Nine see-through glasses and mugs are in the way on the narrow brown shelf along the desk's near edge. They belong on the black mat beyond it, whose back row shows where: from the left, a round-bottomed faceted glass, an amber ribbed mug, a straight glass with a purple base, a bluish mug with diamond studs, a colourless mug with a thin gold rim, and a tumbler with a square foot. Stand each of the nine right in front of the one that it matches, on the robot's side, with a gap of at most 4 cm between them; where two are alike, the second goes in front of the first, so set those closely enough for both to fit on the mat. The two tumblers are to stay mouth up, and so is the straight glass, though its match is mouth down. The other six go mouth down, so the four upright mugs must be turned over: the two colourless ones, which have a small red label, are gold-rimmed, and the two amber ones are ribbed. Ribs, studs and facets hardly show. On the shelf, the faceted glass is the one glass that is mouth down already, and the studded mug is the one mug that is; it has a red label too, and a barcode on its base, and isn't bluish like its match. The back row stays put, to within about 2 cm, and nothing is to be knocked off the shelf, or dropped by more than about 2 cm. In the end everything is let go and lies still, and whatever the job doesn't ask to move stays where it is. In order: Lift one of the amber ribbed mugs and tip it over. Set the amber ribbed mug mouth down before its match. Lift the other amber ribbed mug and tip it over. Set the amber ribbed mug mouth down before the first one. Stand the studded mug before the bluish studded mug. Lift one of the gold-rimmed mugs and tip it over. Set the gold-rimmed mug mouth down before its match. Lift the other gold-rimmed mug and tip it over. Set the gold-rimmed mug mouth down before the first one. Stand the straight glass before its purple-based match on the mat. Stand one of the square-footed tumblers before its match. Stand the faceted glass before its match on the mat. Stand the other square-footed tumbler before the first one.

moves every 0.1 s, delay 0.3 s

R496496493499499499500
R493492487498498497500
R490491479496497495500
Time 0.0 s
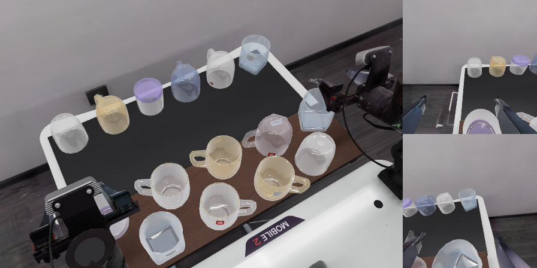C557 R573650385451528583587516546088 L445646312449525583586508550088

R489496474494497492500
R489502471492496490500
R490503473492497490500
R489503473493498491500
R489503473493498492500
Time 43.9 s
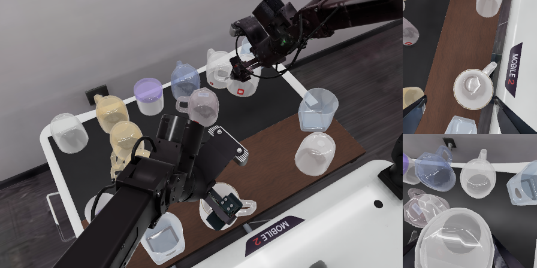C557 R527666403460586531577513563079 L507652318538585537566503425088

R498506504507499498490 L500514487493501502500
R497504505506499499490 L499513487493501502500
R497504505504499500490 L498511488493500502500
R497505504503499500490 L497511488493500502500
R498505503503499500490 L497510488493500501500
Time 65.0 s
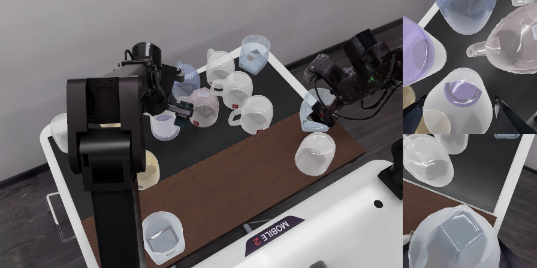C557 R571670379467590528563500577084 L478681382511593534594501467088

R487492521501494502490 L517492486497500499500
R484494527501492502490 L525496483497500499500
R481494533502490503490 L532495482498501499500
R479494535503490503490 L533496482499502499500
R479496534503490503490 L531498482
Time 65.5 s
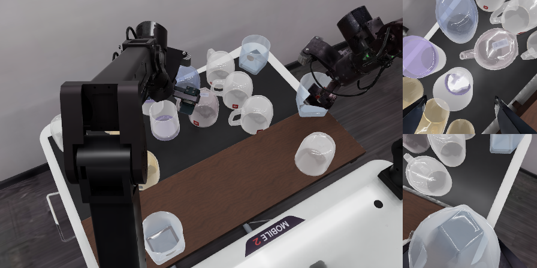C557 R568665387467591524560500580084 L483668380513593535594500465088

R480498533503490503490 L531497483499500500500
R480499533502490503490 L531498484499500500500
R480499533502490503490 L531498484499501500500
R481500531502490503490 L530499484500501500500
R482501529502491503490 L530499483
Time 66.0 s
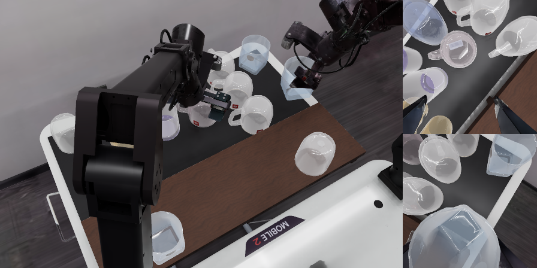C557 R560667402464591520548500587084 L500663373515592535592499461088

R484502524501492503490 L530499484500500500500
R486501520501493503490 L531500484499500500500
R489502513501495503490 L531500484499501500500
R491502509501496503490 L530500484
R493499506501497503490 L530500484500500501500
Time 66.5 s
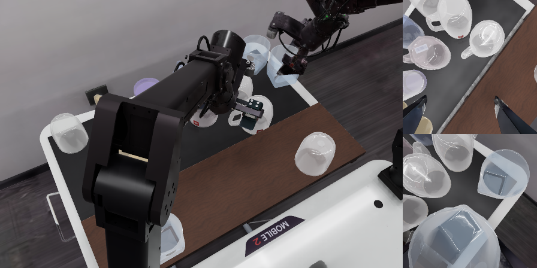C557 R554670416461591516538500593084 L516660367518591537591499458088

R493494505501498503490 L530500484500500501500
R494492504502499503490 L530500485500500500500
R495493502501499503490 L529500486500500500500
R495494501501499503490 L530501486500500501500
R495494501501499503490 L530503486500501501500
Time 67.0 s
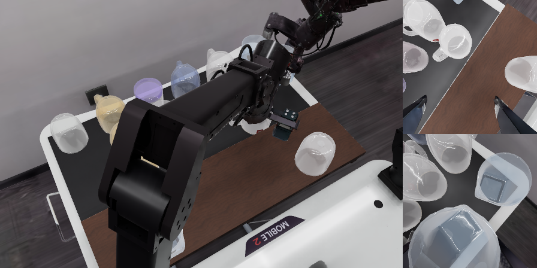C557 R553673419461591514535500594084 L533658360520591538589499455088

R496495502 L530505485
R497495502 L529506485499500502500
R498496502 L516507490
R499497501 L513508491
L513507493499499502500
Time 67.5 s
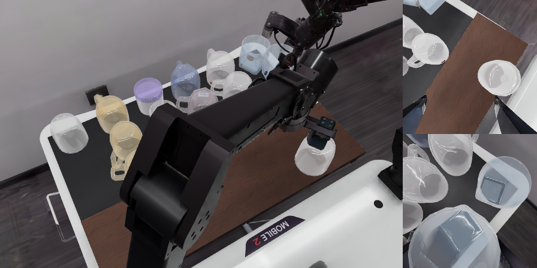C557 R552672419459590514534501594084 L549655354523589540588499452088

L515508490
L513508491
L509508495499500503500
L507509495499500503500
L505509495499499503500
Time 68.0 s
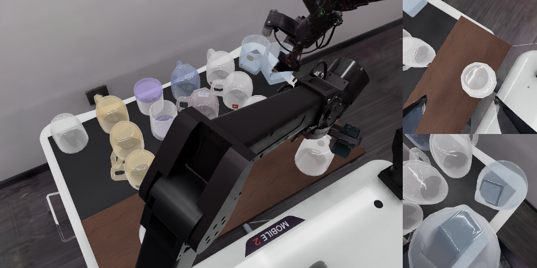C557 R551671419458590515534500594084 L558655350524588540587499450088

L502509496498499503500
L502509497498499502500
L502511497498499502500
L504512496
L503510497
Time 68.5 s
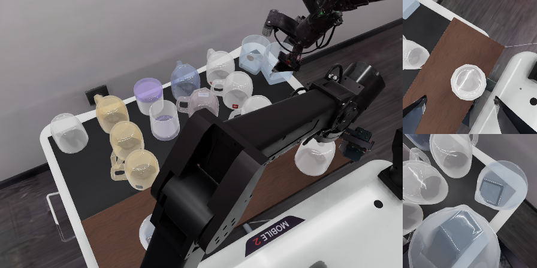C557 R551671419458590515534500594084 L563655349524588540586500450088

L500509499
L498507500
L497508500
L497508499
L497508499499499503500
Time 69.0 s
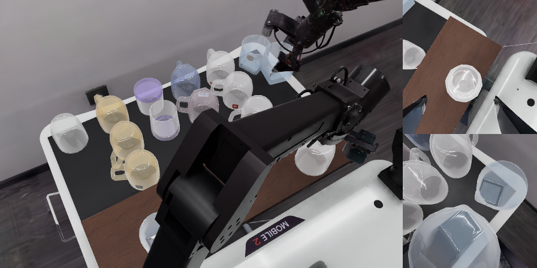C557 R551671419458590515534500594084 L565656348524589540586499450088

L497506499
L498504499
hold
hold
hold
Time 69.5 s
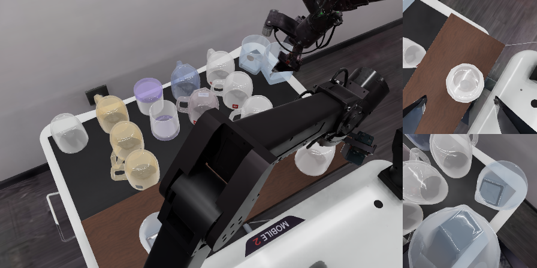C557 R551671419458590515534500594084 L564657348522589539587500450088

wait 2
L502510500
L505521501
L506532505
L507535509
L505521508
L503514506
L504513506
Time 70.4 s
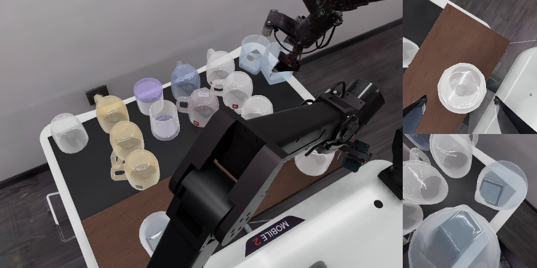C557 R551671419458590515534500594084 L565667348521590538587501451088

L503513505
L501508503
R499512502 L502501502
R499524504 L502501501
R499530505 L501500500500501498460
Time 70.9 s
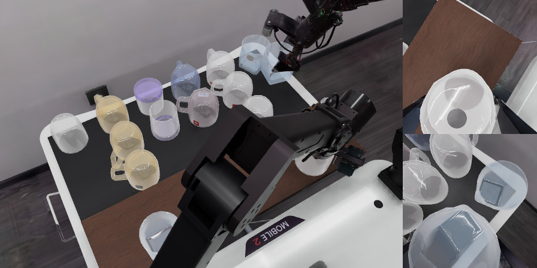C557 R551671419458590515534500594084 L566675351521590539587501451088

R499529504 L501499500500501498460
R498520504 L499485501500501499460
R499515504 L498473500500500499460
R500510502 L485470501500499499460
R500508500 L476471504502499497490
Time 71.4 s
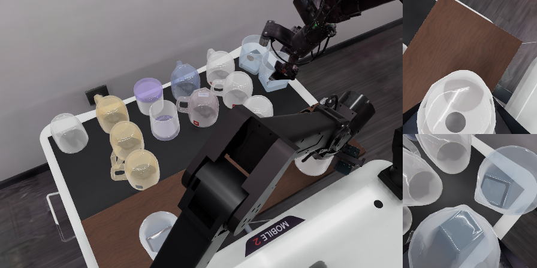C557 R551681420458590515534500594084 L566675351521590539587501451076

R500506500 L471479504501498498490
R500504500 L474486503501498498490
R501504499 L481487501502499498490
R501503500 L492489502502500497490
R500502500499500499514 L495489504503500497490
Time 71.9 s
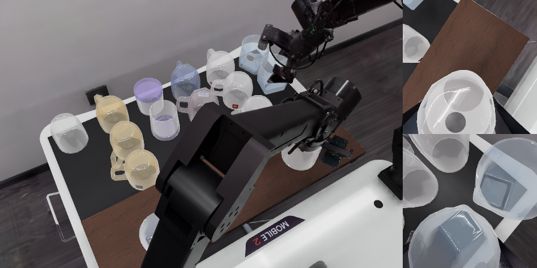C557 R551684421458589515534500594084 L556667350519591538589501454076

R500502499499500499505 L494490504502500497490
L492490504502499497490
R503503498 L494490504502499497490
R503503498 L496490503502500497490
R503503498 L497490503502500497490
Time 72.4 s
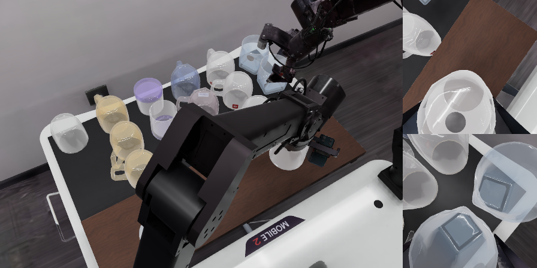C557 R550684422457589515533500594087 L549666350518591538590501456076

R503502499 L496491503502500497490
R503502499 L496491503503500498490
R502501500 L499491503503501498490
L502491504503501497490
L503492505503501497490
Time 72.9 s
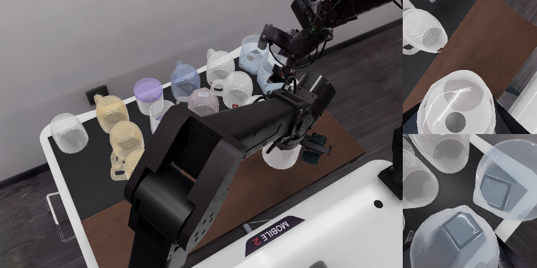C557 R550684421458589515534500594087 L545665350517591538591501458076

L503492505502500498490
L503492504502501498490
L503492504502501498490
L503494503
L502496502
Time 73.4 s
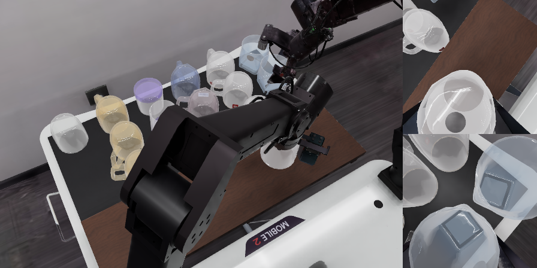C557 R551684421458590515534500594087 L545664350517591539590501457076

L502497501
L501498501
hold
hold
hold
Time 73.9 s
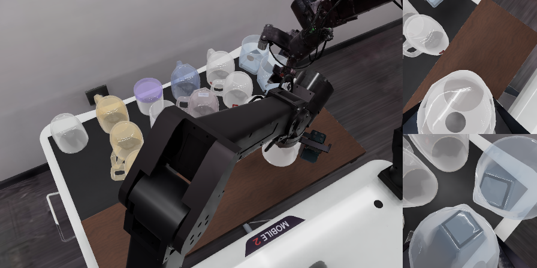C557 R551684421458590515534500594087 L545663350519590540590500457076

R500486500 L486497500500498499490
R500472500 L472495500500496499490
R496464493 L462495501500495500490
R493464486 L462498500500496501490
R488476475499498500500 L464499498499497501490
R485485471499497501500 L465498498499497500490
R484491468499497500500 L464499498499497500490
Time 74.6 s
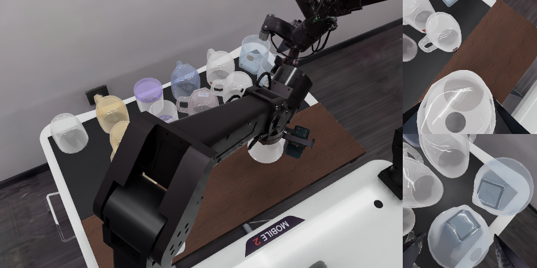C557 R550674420458590515533500594087 L535660351518589542592499462076

R484492468500497500500 L464500498499497501490
R483492469500497500500 L464500498499497501490
R483493469500498501500 L464500498499497500490
R483493469500498501500 L464501497499497500490
R483493470500497501500 L464502497499497500490
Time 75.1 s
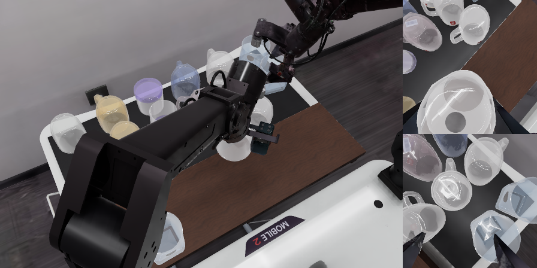C557 R543668406458590512527500596087 L517658351515589543595499468076

R482493471501497501500 L464502497499497500490
R483494470501498500500 L465501497498497500490
R483494470501498501500 L466502497498497500490
R483494470500498501500 L465503496498497500490
R482494471500497501500 L465504496498497500490
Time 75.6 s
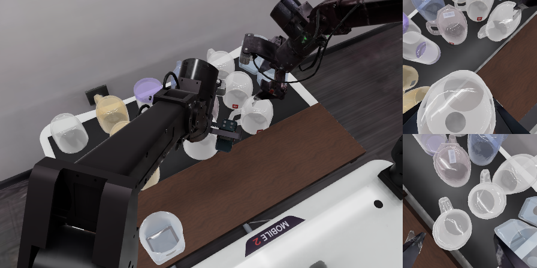C557 R534665390457590509520500598087 L499657351512589544597499475076

R482494470500497501500 L465504496498497500490
R483495469500498500500 L466505496498498499490
R484495469500498500500 L467505496498498499490
R484495470500498500500 L467506496498498499490
R483494471500498501500 L467506496498498499490
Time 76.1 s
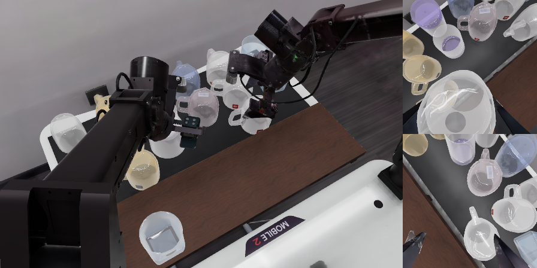C557 R526663375456590506512499599087 L481656351508589545598500482076

R482494470500498501500 L467506497498498499490
R482495470500498501500 L467507498498498499490
R482496470500498501500 L468508498499498498490
R482496470500498500500 L468509498499498498490
R482495470500497500500 L468510499499498498490
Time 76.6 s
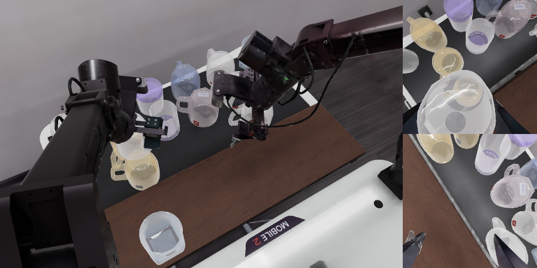C557 R518661360456590503506499600087 L463657351505589545599500489076

R483496470500497500500 L468511500499497498490
R483497470500498500500 L469513500499497498490
R482497470500498501500 L470514500500498498490
R482496470500498501500 L473518501500498498490
R482496470500498501500 L475520501500498498490
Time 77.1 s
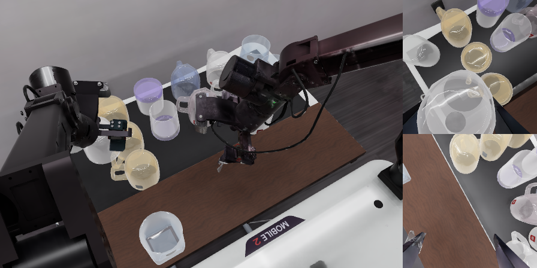C557 R510660345456590500498499600087 L445660350502589545600500496076

R482496469500497500500 L482522501
R483497469500497500500 L488523501500499498490
R483497470500497500500 L495521502
R483497470500498500500 L500520501
R482497470500498500500 L503514499
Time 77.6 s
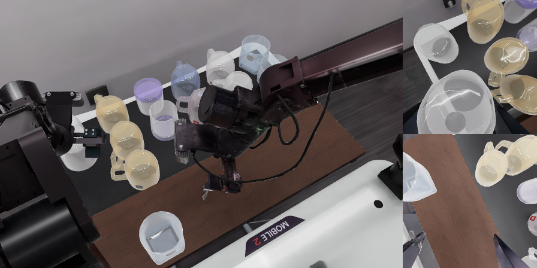C557 R501658329456590497491499600087 L432668350499590544600500501076

R482498470500497501500 L504508499
R489499482 L504505499
R491499484500499500500 L505505499
R489498484 L505505499
R489498482500499501500 L505505499
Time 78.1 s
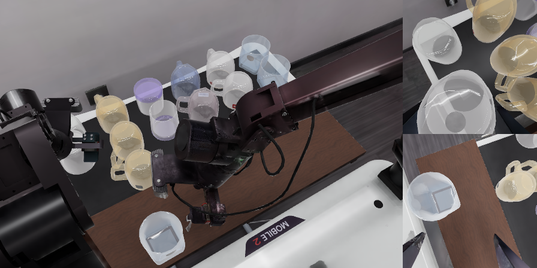C557 R493658314457590494484499599087 L430672350499589545600501502076

R492499485 L504504498
R493499489 L502502499
R494499490500500500500
R494499492
R495499494
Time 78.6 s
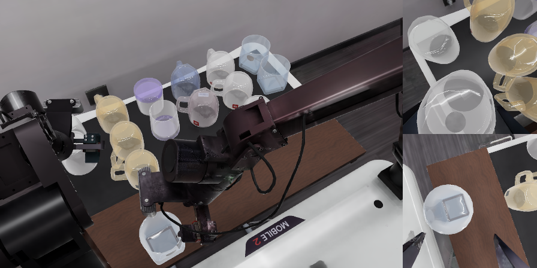C557 R489658307457590493482499598087 L431673350501589545600499501076

R496500495
R496500495
R495501494
R496500495
R497499498
